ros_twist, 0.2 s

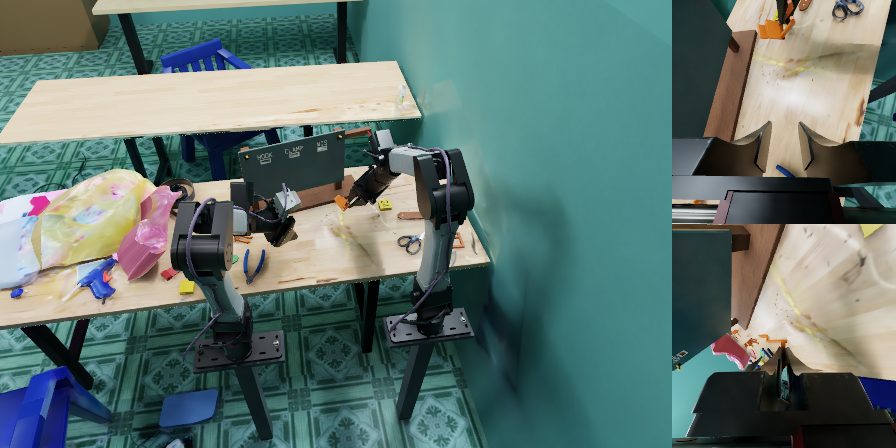R 373 -98 105, 41 36 -84, -59 -60 -54, 6. L 309 80 85, 39 -79 -47, -92 -33 -20, 42. Camera -539 74 974, 69 -10 -72, -14 -99 0

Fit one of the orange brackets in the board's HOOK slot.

right_twist: {linear: {x: -0.027, y: 0.206, z: -0.021}, angular: {x: 0.80, y: 0.95, z: -0.28}}
right_gripper: {position: 0.000}
left_twist: {linear: {x: 0.001, y: 0.001, z: 0.002}, angular: {x: 0.00, y: 0.00, z: 0.00}}
left_gripper: {position: 0.041}
